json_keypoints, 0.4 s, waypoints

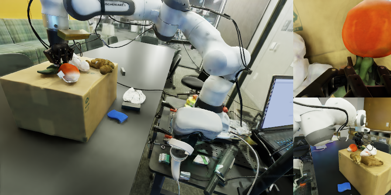R 694 151 301, 0 2 -100, 7 100 2, 30. Camera 179 664 566, 17 -86 -49, -95 -28 15
{"arm": {"points": [693.8, 148.7, 420.8, 692.1, 125.8, 300.5, 695.5, 175.3, 301.2]}}

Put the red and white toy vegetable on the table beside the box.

{"arm": {"points": [693.2, 147.1, 467.0, 691.8, 137.5, 347.0, 693.2, 157.6, 347.0]}}
